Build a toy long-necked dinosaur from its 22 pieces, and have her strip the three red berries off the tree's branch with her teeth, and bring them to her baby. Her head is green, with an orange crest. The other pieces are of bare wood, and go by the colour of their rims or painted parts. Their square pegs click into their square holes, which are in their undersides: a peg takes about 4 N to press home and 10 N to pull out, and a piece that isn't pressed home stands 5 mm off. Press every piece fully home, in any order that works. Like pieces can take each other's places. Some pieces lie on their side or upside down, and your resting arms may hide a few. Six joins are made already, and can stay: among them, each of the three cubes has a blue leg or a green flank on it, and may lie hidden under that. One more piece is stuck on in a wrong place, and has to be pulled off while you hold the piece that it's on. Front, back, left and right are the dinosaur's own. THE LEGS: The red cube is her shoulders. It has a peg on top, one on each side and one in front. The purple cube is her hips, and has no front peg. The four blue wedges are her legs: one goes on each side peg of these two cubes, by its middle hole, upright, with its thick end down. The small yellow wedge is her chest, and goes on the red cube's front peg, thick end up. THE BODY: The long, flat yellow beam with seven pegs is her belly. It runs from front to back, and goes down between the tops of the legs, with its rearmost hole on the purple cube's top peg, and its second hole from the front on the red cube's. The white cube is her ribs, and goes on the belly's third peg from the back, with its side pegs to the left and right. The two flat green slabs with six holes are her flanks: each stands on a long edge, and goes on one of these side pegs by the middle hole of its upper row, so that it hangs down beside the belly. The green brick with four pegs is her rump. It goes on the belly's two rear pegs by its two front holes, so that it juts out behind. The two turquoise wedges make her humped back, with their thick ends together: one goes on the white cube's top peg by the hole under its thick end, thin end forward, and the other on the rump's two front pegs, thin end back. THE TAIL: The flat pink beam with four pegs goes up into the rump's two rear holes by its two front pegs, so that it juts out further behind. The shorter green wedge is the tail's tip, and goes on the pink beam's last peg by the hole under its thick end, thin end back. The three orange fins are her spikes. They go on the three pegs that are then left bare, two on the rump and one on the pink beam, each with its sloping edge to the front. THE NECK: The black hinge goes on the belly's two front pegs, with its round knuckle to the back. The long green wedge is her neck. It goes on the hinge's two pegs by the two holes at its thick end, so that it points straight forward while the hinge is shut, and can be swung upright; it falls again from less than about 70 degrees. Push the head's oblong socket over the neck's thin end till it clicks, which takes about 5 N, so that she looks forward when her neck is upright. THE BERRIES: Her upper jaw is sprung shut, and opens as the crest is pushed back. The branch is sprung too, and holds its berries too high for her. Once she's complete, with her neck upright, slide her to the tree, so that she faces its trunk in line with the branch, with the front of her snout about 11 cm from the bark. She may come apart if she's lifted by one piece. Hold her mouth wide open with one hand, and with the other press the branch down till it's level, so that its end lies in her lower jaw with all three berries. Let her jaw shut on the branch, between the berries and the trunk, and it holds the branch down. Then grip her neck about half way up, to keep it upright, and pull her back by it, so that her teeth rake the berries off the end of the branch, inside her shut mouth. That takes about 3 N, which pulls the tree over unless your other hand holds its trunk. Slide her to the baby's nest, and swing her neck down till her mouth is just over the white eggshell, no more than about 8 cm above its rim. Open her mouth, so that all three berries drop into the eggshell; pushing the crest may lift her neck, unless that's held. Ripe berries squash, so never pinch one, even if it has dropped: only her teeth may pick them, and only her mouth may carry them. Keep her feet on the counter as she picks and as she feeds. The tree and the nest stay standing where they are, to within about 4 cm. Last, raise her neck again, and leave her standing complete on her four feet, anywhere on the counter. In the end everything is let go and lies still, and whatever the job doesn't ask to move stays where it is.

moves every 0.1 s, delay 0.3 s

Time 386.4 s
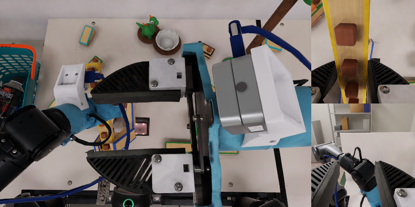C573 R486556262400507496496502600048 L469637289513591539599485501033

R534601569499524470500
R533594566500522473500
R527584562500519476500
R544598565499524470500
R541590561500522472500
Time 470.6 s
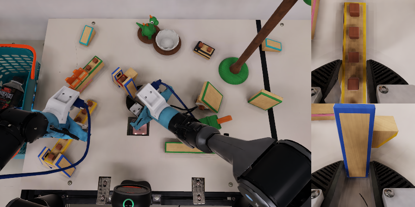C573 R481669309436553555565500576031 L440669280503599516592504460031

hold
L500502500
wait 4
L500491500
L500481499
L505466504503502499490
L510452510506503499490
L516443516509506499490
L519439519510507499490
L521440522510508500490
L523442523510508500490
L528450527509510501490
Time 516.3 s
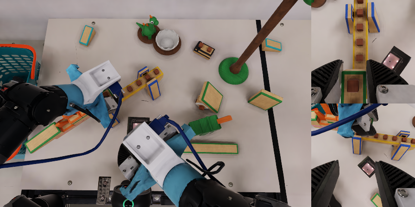C573 R489619267449571548569500573050 L471645300529587539558517420031

L501506501
L501506501
L501506500
L500506500
L501505500
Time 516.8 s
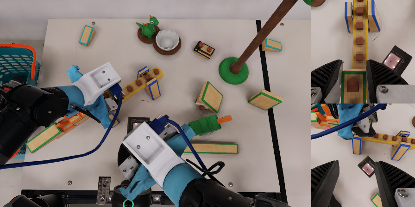C573 R489619267449571548569500573050 L471646300529587540557518420031

L501504500
L501504501
L501504501
L501504500
L501504500
L501504500
L501504500
L501504500
L500503500
L500502500
hold
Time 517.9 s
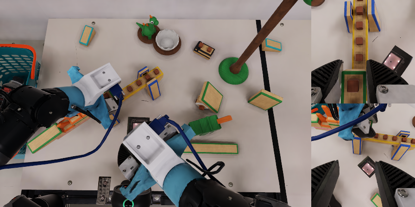C573 R489619267449571548569500573050 L471647300529587540557517420031

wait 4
L499502501
L499503500
L500503500
L500504500
L500503500
L500503500
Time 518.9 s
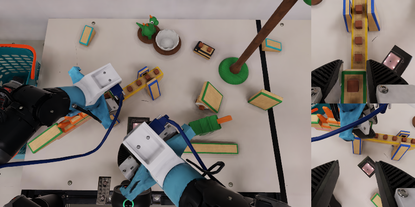C573 R489619267449571548569500573050 L471648300529587539557517420031

L501503500
L501502501
L501501500
L501500499
L502500498
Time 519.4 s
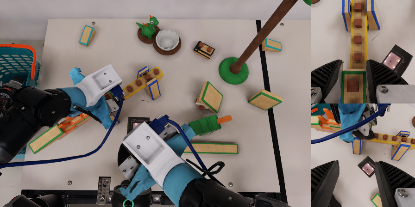C573 R489619267449571548569500573050 L471649300529587539557517420031

L502500498
L503499498
L502499498
L502499498499500499490
L501499499499500498490
L501500499498501498490
L501500498497501498490
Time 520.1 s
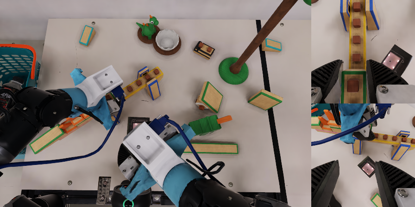C573 R489619267449571548569500573050 L472650299529588539557517420031

L500500498497501498490
L500500498496501498490
L501500498496501498490
L501499498496501499490
L501499498497501499490
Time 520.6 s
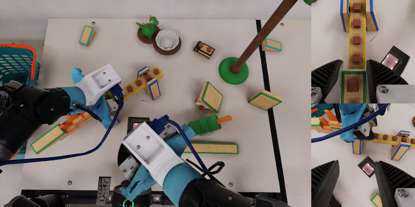C573 R489619267449571548569500573050 L472650299532587536558512419031

L501499498496500498490
L501499498496500498490
L501499498496501498490
L501499497496501498490
L500499497496501498490
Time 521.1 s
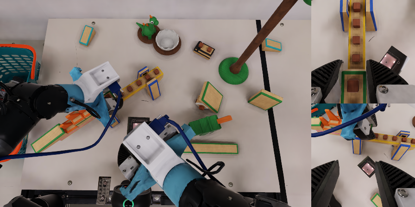C573 R489619267449571548569500573050 L472650300534588533559508419031

L501500498497501499490
L502500498
L503500498
L503500498
L503499498
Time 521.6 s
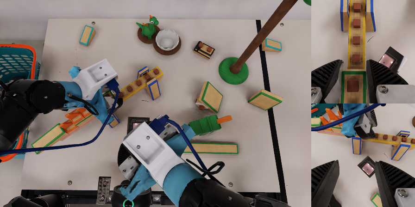C573 R489619267449571548569500573050 L472650300536588531559505419031

L503499499
L504499499
L504498499
L503497500
L502496501
